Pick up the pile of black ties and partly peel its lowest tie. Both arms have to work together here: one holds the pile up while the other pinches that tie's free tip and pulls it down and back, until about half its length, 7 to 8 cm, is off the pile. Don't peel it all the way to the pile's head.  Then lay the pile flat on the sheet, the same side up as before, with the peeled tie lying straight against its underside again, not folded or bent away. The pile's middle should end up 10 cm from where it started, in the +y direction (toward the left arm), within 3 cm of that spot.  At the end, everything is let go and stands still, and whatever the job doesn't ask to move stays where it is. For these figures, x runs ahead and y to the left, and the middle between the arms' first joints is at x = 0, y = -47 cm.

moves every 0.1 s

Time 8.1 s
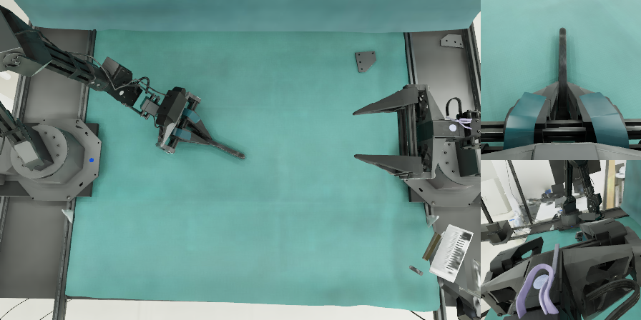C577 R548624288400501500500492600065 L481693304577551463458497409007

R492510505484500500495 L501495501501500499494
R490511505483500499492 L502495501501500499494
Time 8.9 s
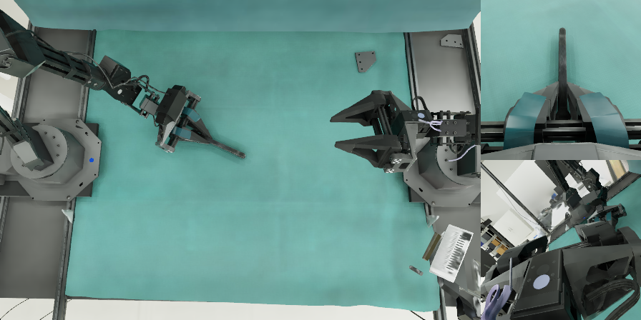C577 R541632292400501501501541591048 L481690304578551463458498409007

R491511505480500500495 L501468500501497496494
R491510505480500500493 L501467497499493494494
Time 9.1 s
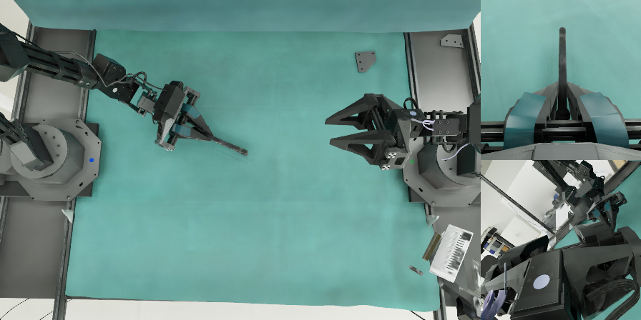C577 R539634293400501501501552585044 L482685304580549465461499408004

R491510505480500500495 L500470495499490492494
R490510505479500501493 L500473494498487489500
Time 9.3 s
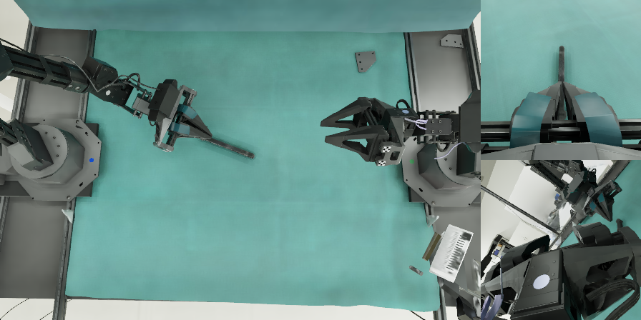C577 R538636294400502500501563578040 L483680303584544470466500406000

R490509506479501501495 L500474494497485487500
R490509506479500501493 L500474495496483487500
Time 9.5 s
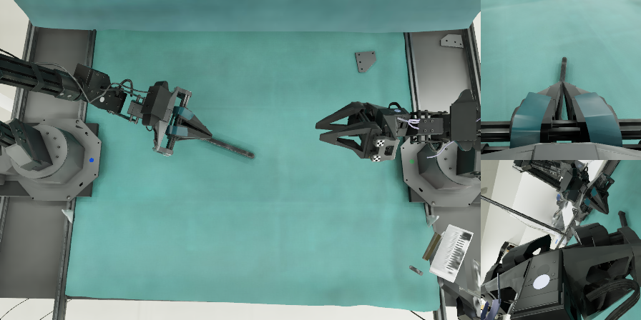C577 R536639294400502501502573568036 L483676302590537477475501403000

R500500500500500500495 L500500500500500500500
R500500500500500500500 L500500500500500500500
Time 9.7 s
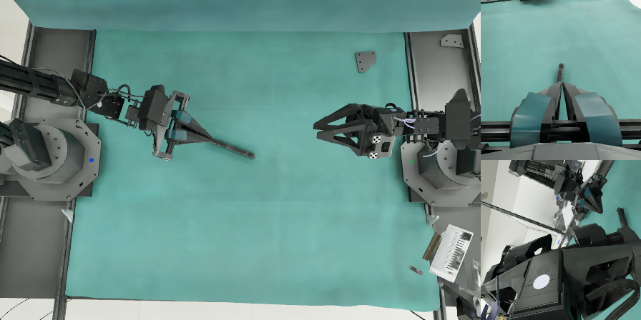C577 R536640295400503501503574567032 L483675300590536477475501403000

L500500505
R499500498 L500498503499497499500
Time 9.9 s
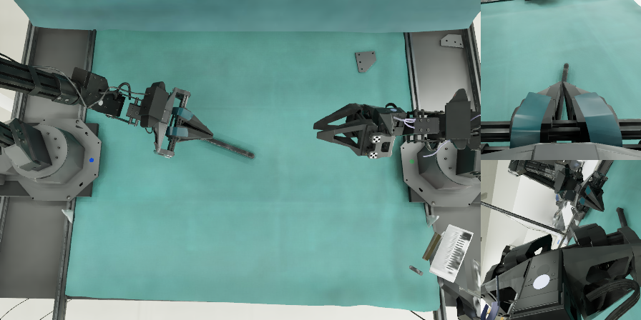C577 R536640295400503501503575566032 L484675302591535479477501403000

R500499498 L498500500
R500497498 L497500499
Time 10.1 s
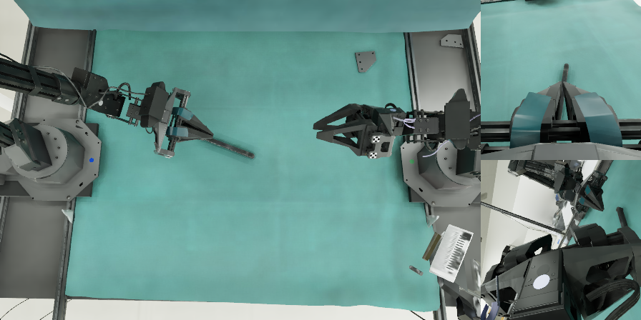C577 R536641295400503501503575566032 L484675302591535479477501403000

R500497498 L498500499
R501498498 L498500500
R500497498 L498505501500501502538
R500497498 L499510501500503505538
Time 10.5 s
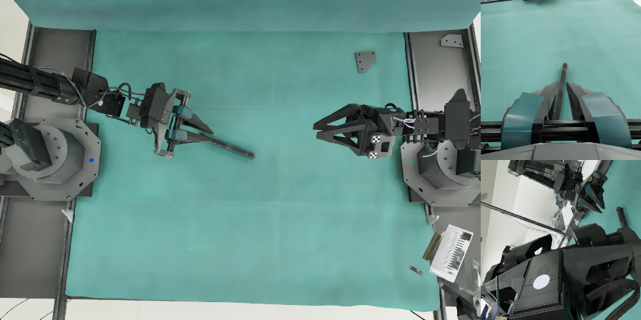C577 R536641295400503501503575566032 L483675301590536477475501403020

R500497498 L500517503501506508527
R500497498 L502520507501507509508
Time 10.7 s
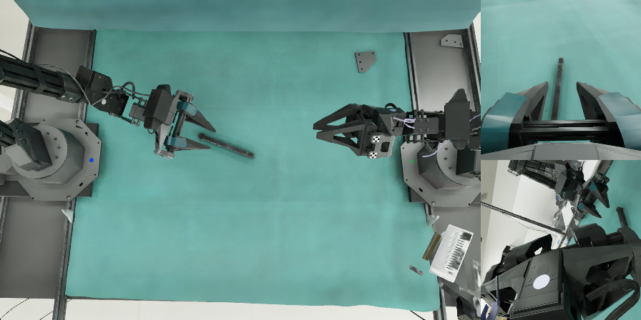C577 R536641295400503501503575566032 L484678301587541473470501405037

R500497498 L502522509501507510500
R500497498 L503522509501507510500
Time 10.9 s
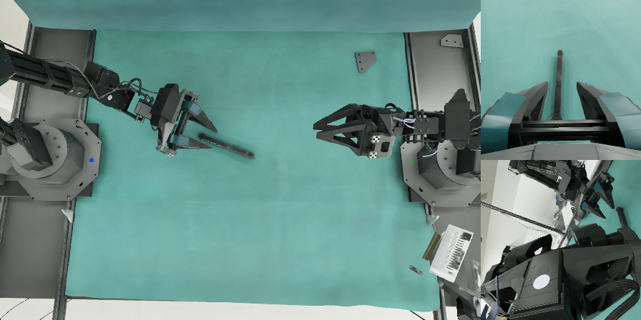C577 R536641295400503501503575566032 L484682302583546469466499406037

R500497498 L501515507501504507500
R501498498 L502513505501502503500
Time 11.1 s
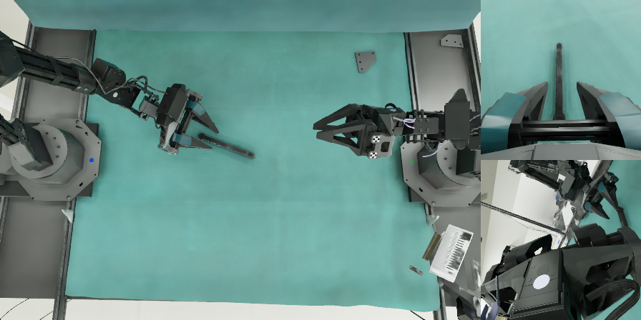C577 R536641295400503501503575566032 L484685302580549467463498407038

R500498498 L503513504501500502500
R500498499 L503510504
